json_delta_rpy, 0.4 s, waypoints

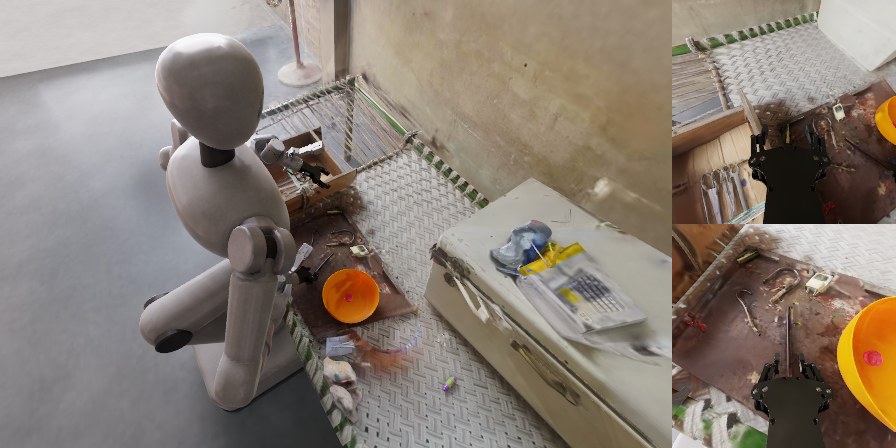R 181 -60 51, 68 27 -68, 37 -93 0, 34. L 410 201 220, 69 -37 -62, -47 -88 0, 68. Camera -70 -630 1181, 32 51 -80, 85 -53 1

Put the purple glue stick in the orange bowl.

{"right": {"position": {"x": 28.3, "y": -38.0, "z": 64.7}, "rotation": {"roll": -0.5, "pitch": 2.7, "yaw": -1.4}, "grip": 0.61}, "left": {"position": {"x": 0.0, "y": 0.1, "z": -0.2}, "grip": 1.00}}
